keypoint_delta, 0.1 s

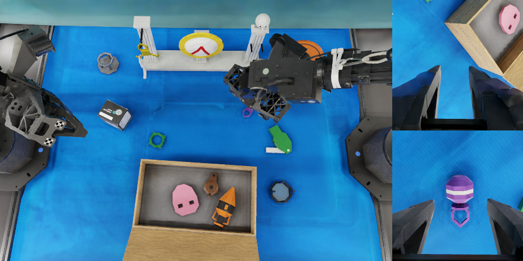R 141 630 260, 17 97 20, 75 0 -66, 49. L -218 481 147, 58 81 -12, 61 -52 -60, 25. Camera 687, -1 96 28, 100 1 0

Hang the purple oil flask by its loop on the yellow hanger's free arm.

R505519505501501501507499495 L500500500503498497497502503
